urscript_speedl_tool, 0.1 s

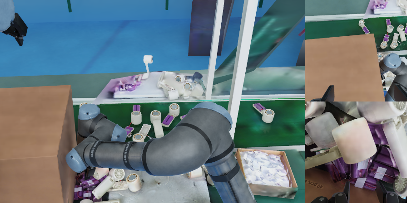R -274 1023 876, -16 98 -8, 48 0 -88, 44. L -390 387 773, 0 89 46, 100 0 0, 88. Camera 1120, 0 60 80, 100 0 0

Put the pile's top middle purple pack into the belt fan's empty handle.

speedl(in_tool([0.008, -0.010, 0.082, 0.01, 0.00, 0.05]), a=5) # right
rq_move(127) # right
speedl(in_tool([0.000, 0.000, 0.000, 0.00, 0.00, 0.00]), a=5) # left
rq_move(0) # left
